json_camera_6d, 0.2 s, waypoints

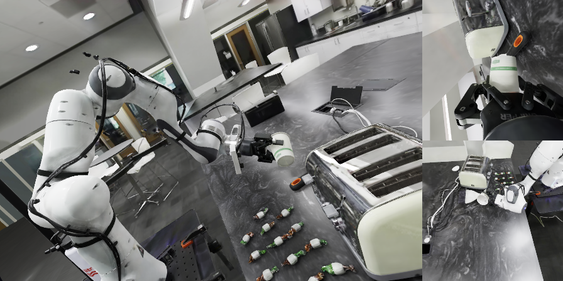R 270 37 772, 89 8 -45, 26 72 65, 75. Camera 512, -47 -82 -31
{"arm": {"position": [0.270, 0.037, 0.772], "rotation": [-0.380, 0.692, -0.614, 0.261, 0.717, 0.646], "gripper": 0.075}}

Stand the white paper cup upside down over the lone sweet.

{"arm": {"position": [0.253, 0.039, 0.747], "rotation": [-0.432, 0.500, -0.750, 0.214, 0.865, 0.454], "gripper": 0.075}}
